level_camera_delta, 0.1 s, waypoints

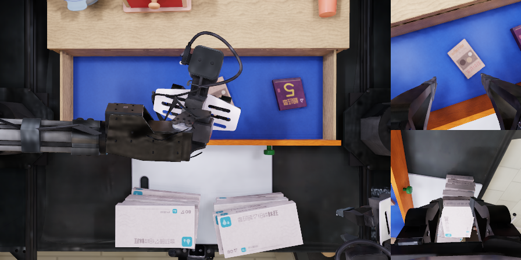R 281 561 -185, -34 94 -5, 18 1 -98, 35. L 10 603 62, 18 90 39, 97 -8 -25, 60. Camera 755, -1 100 -1, 100 1 0

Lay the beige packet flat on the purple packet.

R500498500500500500499 L508499507506479504500
